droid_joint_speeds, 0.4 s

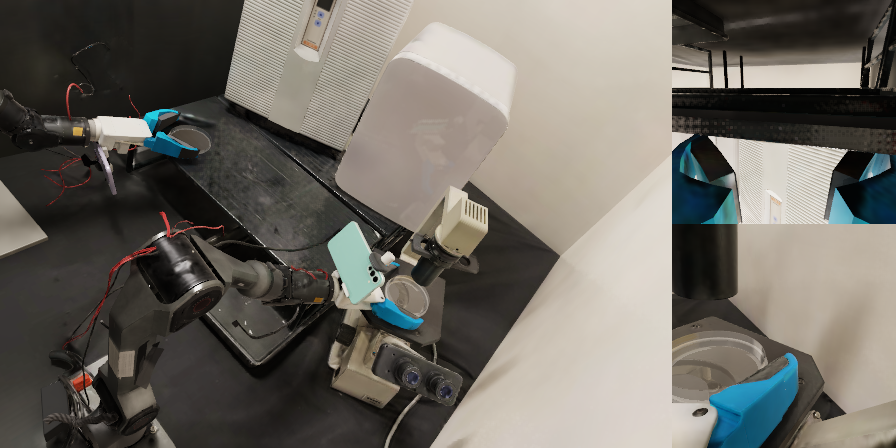R joints -4 94 -44 39 -43 105, 495 -461 27, 82 -55 -16, -56 -83 -1, 122. L joints -11 74 -15 7 -45 -53, 413 147 23, 95 -28 -15, 28 96 1, 119. Camera -169 -514 702, 68 27 -68, 61 -72 33

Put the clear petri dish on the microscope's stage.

[0.15, -0.25, 0.24, 0.20, -0.06, -0.12, 0.11, 0.00, -0.44, -0.29, 0.15, 0.73, -0.18, 0.17]
